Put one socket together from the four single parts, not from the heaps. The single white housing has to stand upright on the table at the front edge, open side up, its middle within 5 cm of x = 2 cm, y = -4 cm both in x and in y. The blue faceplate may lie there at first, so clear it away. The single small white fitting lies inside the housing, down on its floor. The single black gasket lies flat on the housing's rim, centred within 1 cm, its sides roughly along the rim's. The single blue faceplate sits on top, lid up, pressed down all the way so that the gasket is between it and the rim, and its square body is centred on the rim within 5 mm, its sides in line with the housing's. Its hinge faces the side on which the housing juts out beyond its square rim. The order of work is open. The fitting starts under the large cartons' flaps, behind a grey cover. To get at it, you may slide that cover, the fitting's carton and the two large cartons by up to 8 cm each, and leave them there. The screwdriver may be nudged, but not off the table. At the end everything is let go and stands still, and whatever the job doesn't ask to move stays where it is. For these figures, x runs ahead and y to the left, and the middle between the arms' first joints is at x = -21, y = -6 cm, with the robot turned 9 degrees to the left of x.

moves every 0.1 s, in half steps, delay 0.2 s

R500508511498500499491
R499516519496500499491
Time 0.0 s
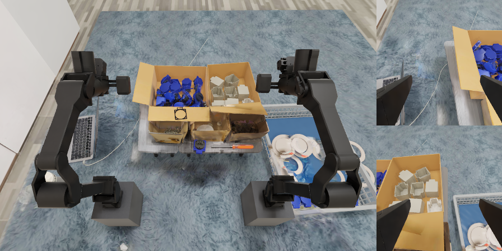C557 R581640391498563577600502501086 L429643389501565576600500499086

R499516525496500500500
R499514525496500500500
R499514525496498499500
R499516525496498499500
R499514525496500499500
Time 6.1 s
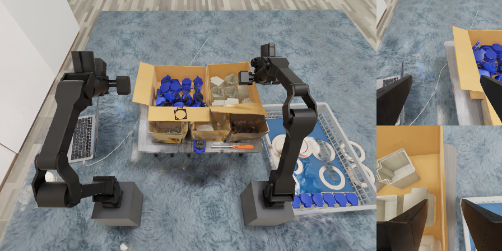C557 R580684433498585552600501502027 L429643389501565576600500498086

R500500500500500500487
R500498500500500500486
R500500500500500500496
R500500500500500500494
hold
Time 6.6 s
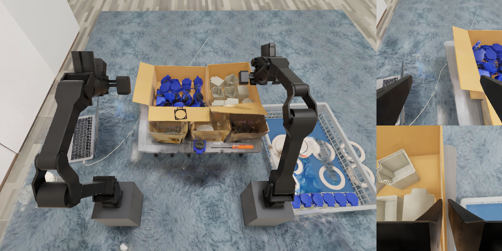C557 R580684433498585552600501503002 L429643389501565576600500498086

hold
hold
R511500504
R522500510
R529498515
R529498515
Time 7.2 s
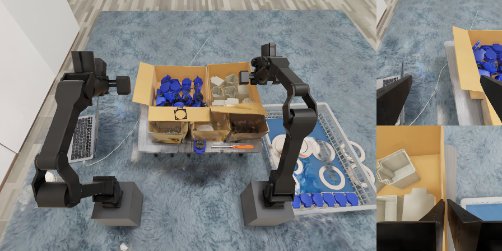C557 R581684434497585552600501503002 L429643389501565576600500498086

R518500509
R516502508
R520500509
R520502509
R518500509
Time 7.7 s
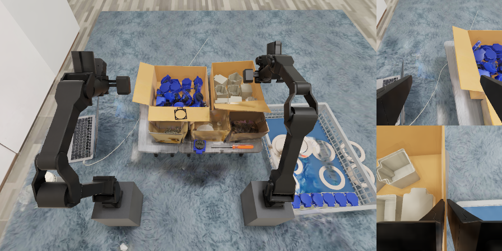C557 R587684437497585552600501503001 L429643389501565576600500498086

R518500509
R516500508
R512502507
R511500506
R511502504
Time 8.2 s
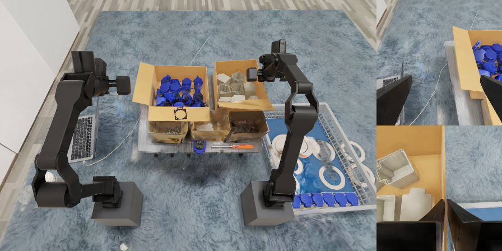C557 R591684439497585552600501503001 L429643389501565576600500498086

R511500506
R511502506
R509502503
R509500503
R511500506
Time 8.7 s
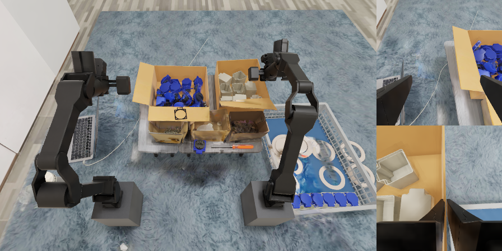C557 R592684440497585552600502503001 L429643389501565576600500498086

R511500506
R509502505
R509500503
R509500503
R511502504
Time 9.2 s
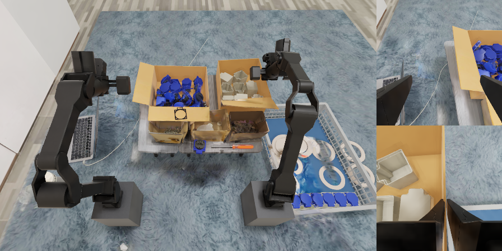C557 R595684441497585552600502503001 L429643389501565576600500498086

R509500505
R506502502500500500519
R504500501500500500519
R502502501500500500515
hold
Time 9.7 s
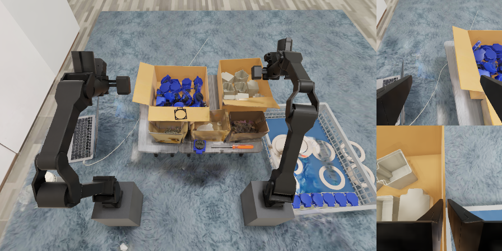C557 R596684442497585552600502502022 L429643389501565576600500498086

hold
hold
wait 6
R493458489500500500505
R487418476500500500505
R479432477500500500506
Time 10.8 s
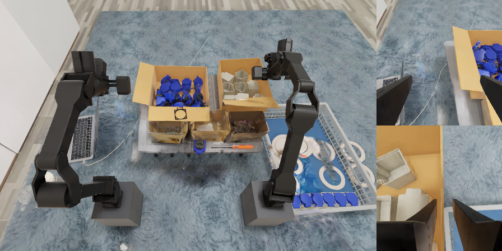C557 R596680440497586551600501503022 L429643389501565576600500498086

R476470485
R473498488
R473498488
R473494488
R473494488
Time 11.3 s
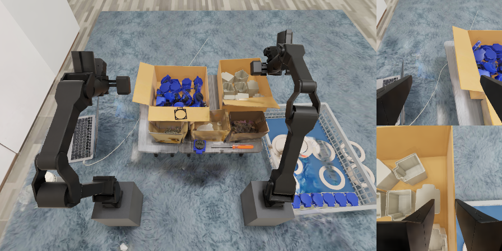C557 R589673437497586551600501503025 L429643389501565576600500498086

R473496488
R481496493
R481498493498500499500
R478500490
R473500488
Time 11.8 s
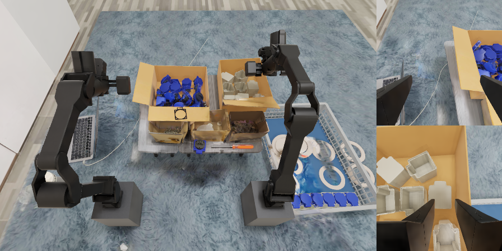C557 R584672434498586551600500503025 L429643389501565576600500498086

R470500489
R472500490
R473500488
R471500487497500501500
R473500488
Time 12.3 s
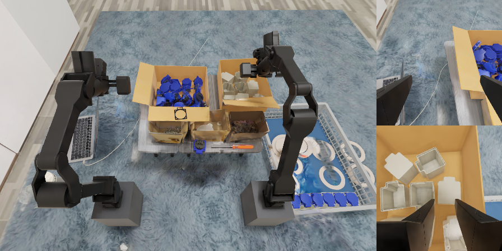C557 R578672431498586551600500503025 L429643389501565576600500498086

R483500494
R483500494500502500507
R476500491500500500507
R473500488
R473500488
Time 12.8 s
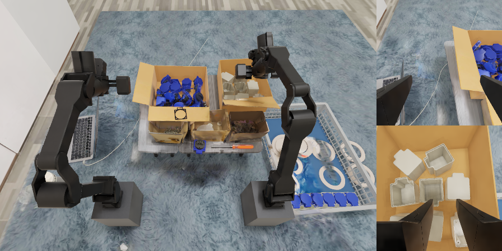C557 R571672429498587550600500503031 L429643389501565576600500498086

R472500490
R472500490
R470498489498500499500
R472498490
R483500494
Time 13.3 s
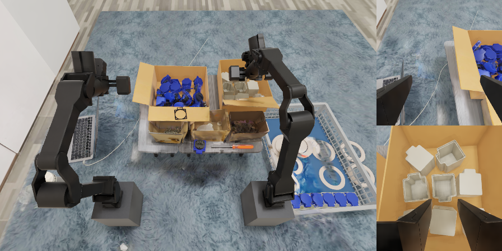C557 R564671426498587550600500503031 L429643389501565576600500498086

R481500493
R478500490
R473500488
R471500487
R474498490497502501500
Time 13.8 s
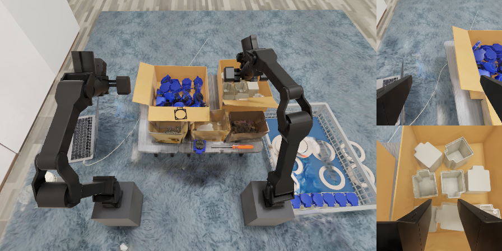C557 R559671424499587549600500504031 L429643389501565576600500498086

R470498489
R470498489
R473502488
R483498494
R481498493500500500506
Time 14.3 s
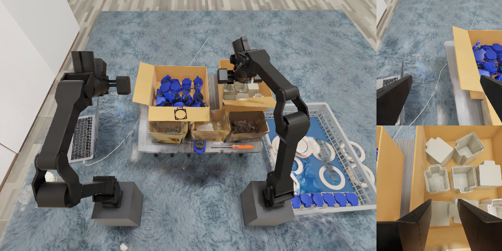C557 R552671421499587548600500503031 L429643389501565576600500498086

R477500492500500500506
R472500490
R470500489
R473498488
R473498488498500499500
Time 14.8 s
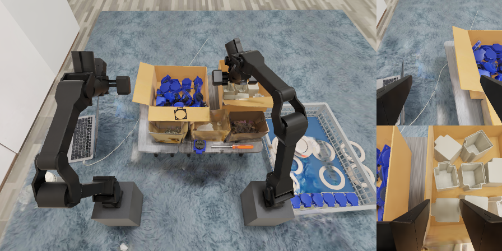C557 R546671419499587549600499503037 L429643389501565576600500498086

R473500488
R472500490
R483502494
R483502494
R477504492
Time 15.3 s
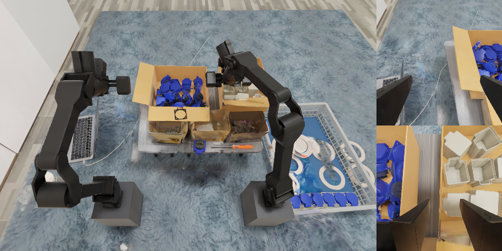C557 R540671416500588548600499503037 L429643389501565576600500498086

R470504489497500501500
R472504490
R473502492
R471504492
R472502490
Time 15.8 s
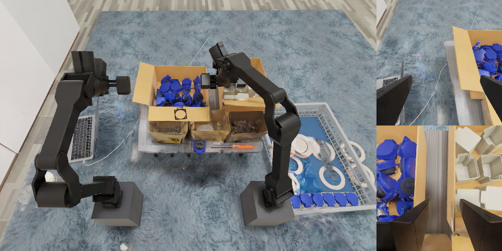C557 R534672414499588547600499503037 L429643389501565576600500498086

R477504492
R484512498
R484518503
R484520503
R486518503
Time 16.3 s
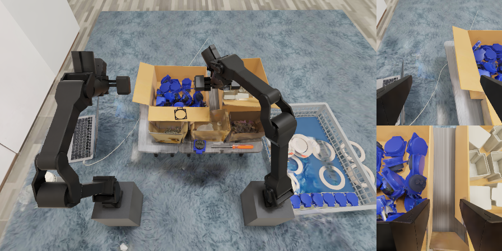C557 R529674413500588547600499503037 L429643389501565576600500498086

R487516501
R489514502
R493516502
R493514502
R495514502
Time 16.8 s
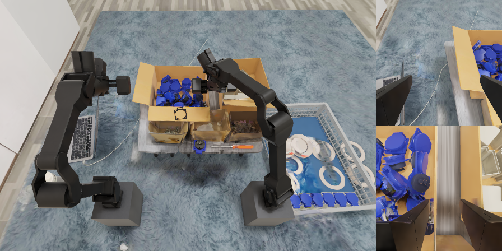C557 R526677413500588547600499503037 L429643389501565576600500498086

R497512503
R497510503
R495510502
R495508502
R496510500
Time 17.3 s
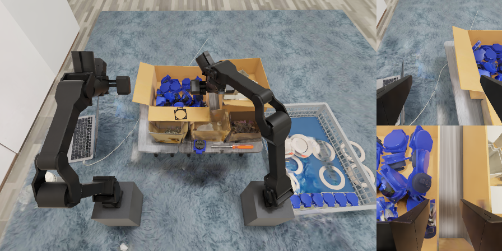C557 R525680414500588547600499503037 L429643389501565576600500498086

R497510501
R495510502
R497510503
R495508502
R495508502
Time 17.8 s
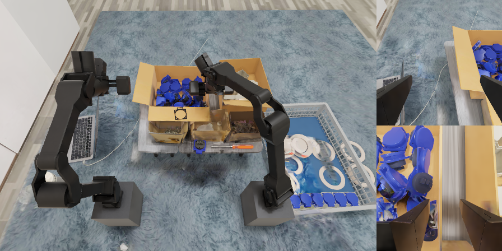C557 R525682414500588547600499503037 L429643389501565576600500498086

R495510502
R496508500
R498504499
hold
hold
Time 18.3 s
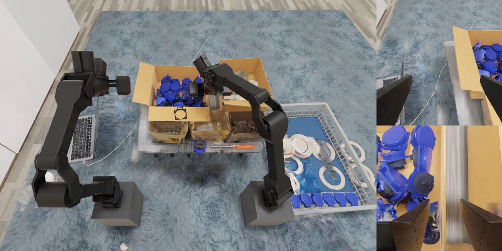C557 R524684415500588547600499503037 L429643389501565576600500498086

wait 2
R500500500498500499492
R502502501498500499492
R499500502500500500485
R500500500500500500485
R498500499500500500487
R502502501500500500494
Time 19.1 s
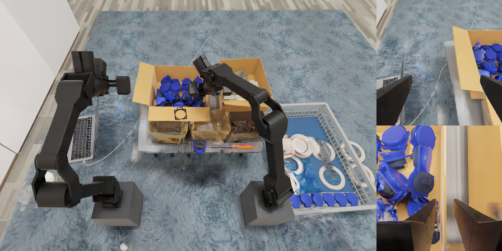C557 R524684415500588547600499503008 L429643389501565576600500498086

R500500500500500500493
hold
hold
hold
R489500502
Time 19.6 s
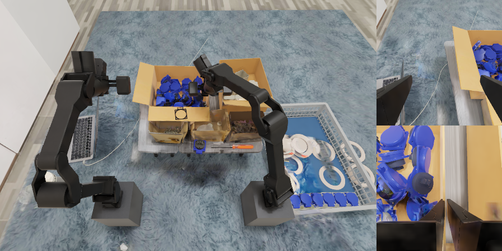C557 R524684415501588547600498502001 L429643389501565576600500498086

R477500504
R469500503
R464500504
R473498503
R478500502
R478500502
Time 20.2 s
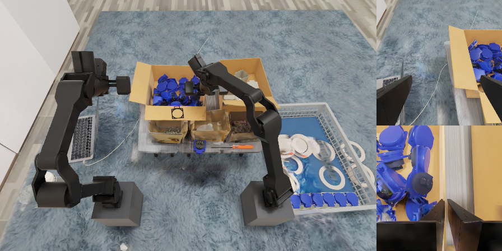C557 R519684416502588547600498501001 L429643389501565576600500498086

R474500501
R476500502
R476500502
R478502501
R483500500
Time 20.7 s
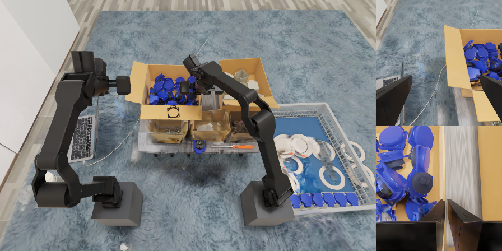C557 R515684417502588547600497501001 L429643389501565576600500498086

R485500501
R485500501
R483498500
R485500499
R485500499
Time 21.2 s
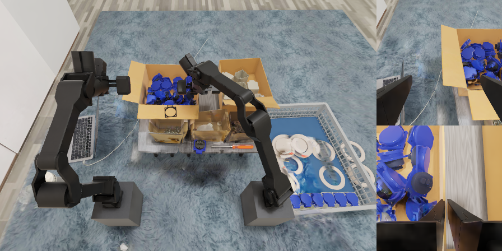C557 R512684417502588547600497501001 L429643389501565576600500498086

R485500501
R487500501
R485500499
R487500500
R485502499
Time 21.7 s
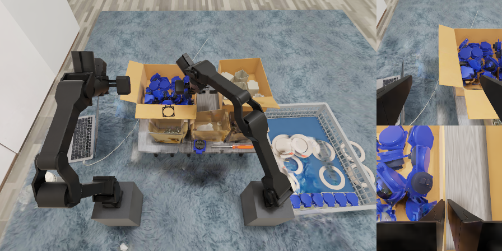C557 R509684418502588547600497501001 L429643389501565576600500498086

R485500501
R485500501
R485500499
R490502498500498500521
R492502497500498500521
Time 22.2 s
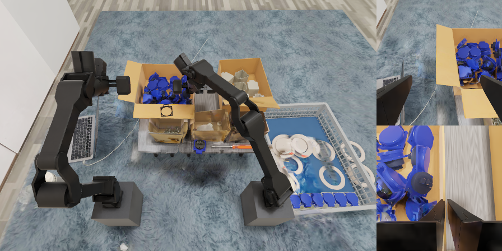C557 R507684418502588547600497501001 L429643389501565576600500498086

R494500498499498502514
hold
hold
hold
hold
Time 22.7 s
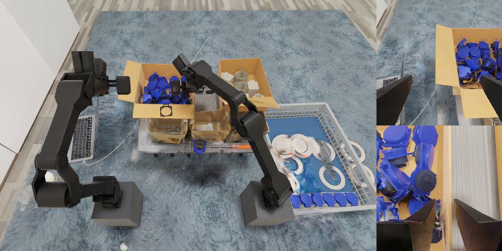C557 R506685418500588547600498503022 L429643389501565576600500498086

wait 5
R499468480504500500500
R501434462509500499500
R504442461506500500515
R511470470502500501515
R516490478497502501507
R515492478
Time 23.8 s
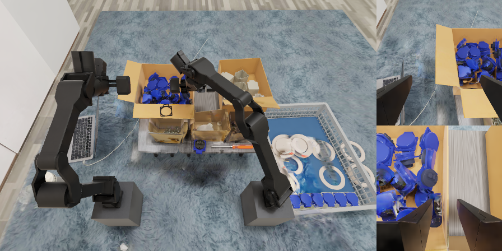C557 R507675411501587550600498503038 L429643389501565576600500498086

R513488477
R513488475498500499500
R514490480
R514492480496500500520
R515496476496500500520
